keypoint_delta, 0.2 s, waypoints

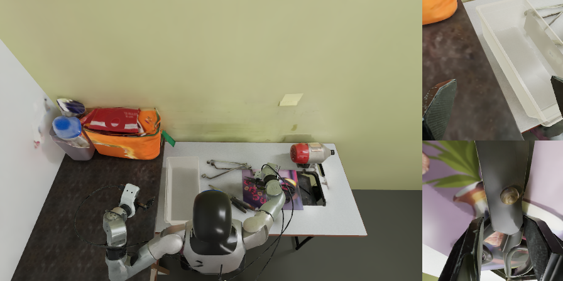R 344 1109 445, 26 95 -14, 45 1 89, 33. L -260 869 312, 33 60 73, 93 -5 -37, 82. Camera 1124, 1 83 56, 100 -1 0

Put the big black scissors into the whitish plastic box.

R500486500513501530484500472 L500500500
